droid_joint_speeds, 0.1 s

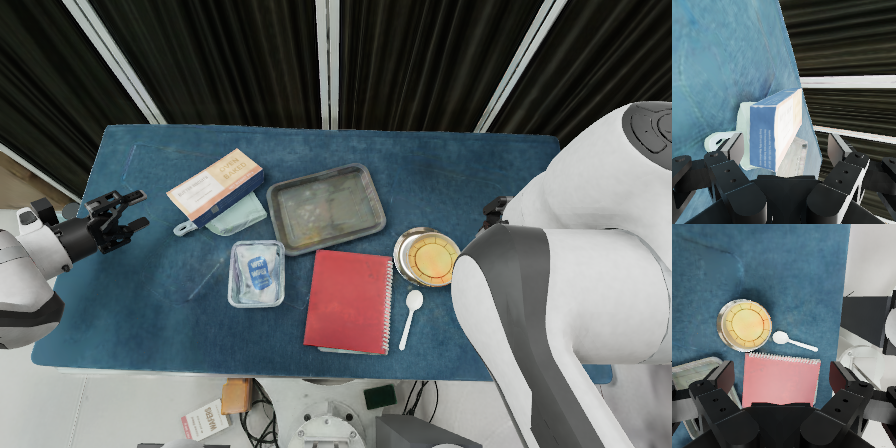R joints 1 -41 1 -153 0 113 45, 333 -246 313, 2 -1 -100, -100 -2 -2, 85. L joints 8 20 28 -140 -95 108 20, 496 370 122, 67 -63 -40, 29 -28 92, 76. Camera 178 -24 843, 38 -1 -93, 2 -100 1

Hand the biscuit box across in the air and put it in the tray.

[0.00, 0.00, 0.00, 0.00, 0.00, 0.00, 0.00, 0.00, 0.00, 0.16, -0.09, 0.09, -0.15, -0.01, 0.07, 0.10]
